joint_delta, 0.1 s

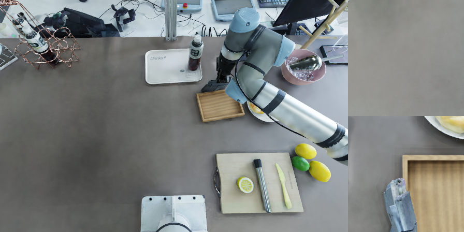R joints 49 -49 82 -91 122 132, 606 -222 137, 0 0 -100, -99 -15 0, 9. L joints -88 -86 -97 -89 -130 -2, 466 835 228, -1 11 -99, -1 -99 -11, 88. Camera 175 -4 810, 36 -1 -93, -2 -100 0

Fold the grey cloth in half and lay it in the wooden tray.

R463430593493479536491
